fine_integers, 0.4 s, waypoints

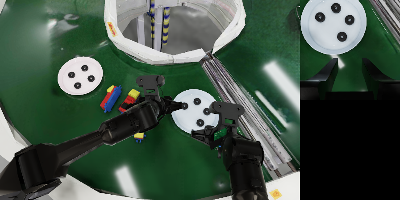R 397 -245 111, 44 7 -90, 10 -99 -3, 37. L 470 -49 76, 57 2 -82, -23 96 -13, 53. Camera 168 -115 748, 41 13 -90, 27 -96 -1
39743,-24503,11118,-30065,-1458,-6999,3705,46996,-4925,7632,-3533,25108,-777,5270

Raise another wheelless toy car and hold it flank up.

40481,-24918,11518,-30151,-1499,-7488,3742,43300,-2842,7632,-2944,25899,215,5312
